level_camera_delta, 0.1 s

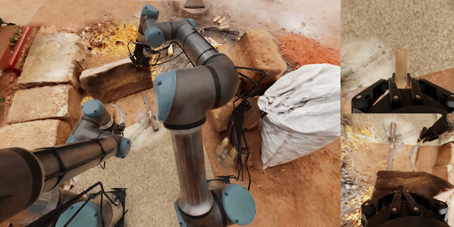R -165 638 633, -32 94 -15, -86 -35 -38, 1. L -274 793 267, 0 100 0, -94 0 -33, 38. Camera 831, 4 89 46, 100 -5 0

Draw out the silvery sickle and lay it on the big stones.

R500500500500500500499 L509497479501500500463
